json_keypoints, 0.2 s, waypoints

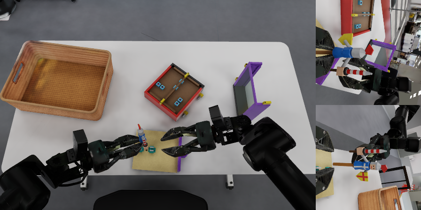R 317 -37 124, -15 93 -33, 97 7 -24, 32. L 322 42 130, 41 -86 -30, -83 -49 27, 9. Camera 146 -6 872, 39 -1 -92, 2 -100 2
{"right": {"points": [334.6, -148.9, 163.8, 291.7, -38.9, 130.3, 342.0, -35.4, 117.6]}, "left": {"points": [273.4, 145.5, 166.3, 310.1, 35.0, 134.0, 333.9, 48.9, 126.2]}}

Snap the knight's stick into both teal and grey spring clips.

{"right": {"points": [335.2, -146.9, 164.9, 292.0, -36.8, 131.7, 342.8, -33.3, 118.9]}, "left": {"points": [272.5, 136.3, 165.6, 310.6, 26.1, 135.5, 327.5, 35.2, 130.2]}}
